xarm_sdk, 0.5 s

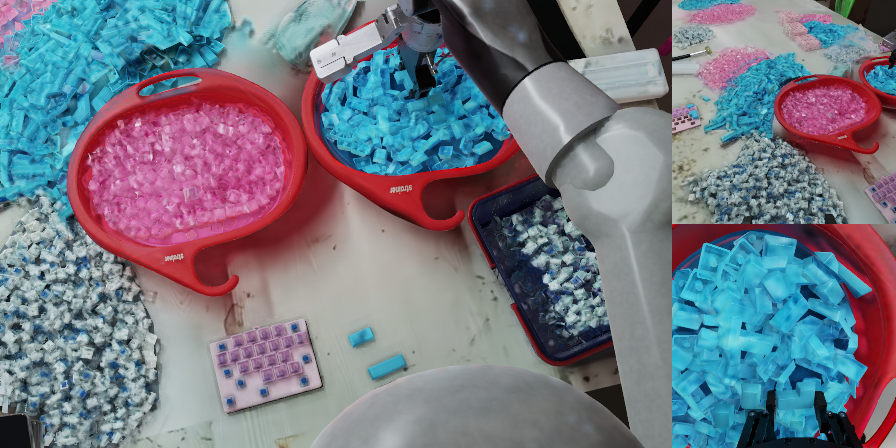R 605 -166 102, 7 1 -100, 99 12 7, 36. L 248 435 269, 74 -30 -60, -36 -93 2, 69. Camera 130 48 1072, 28 -6 -96, -22 -98 0
right.set_servo_cartesian([604.7, -166.1, 101.9, 176.1, 0.0, 96.9])
right.set_gripper_position(446)
left.set_servo_cartesian([247.8, 435.4, 268.6, 178.2, -53.3, -19.7])
left.set_gripper_position(850)

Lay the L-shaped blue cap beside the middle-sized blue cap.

right.set_servo_cartesian([595.9, -161.8, 124.6, 176.1, 0.0, 97.0])
right.set_gripper_position(404)
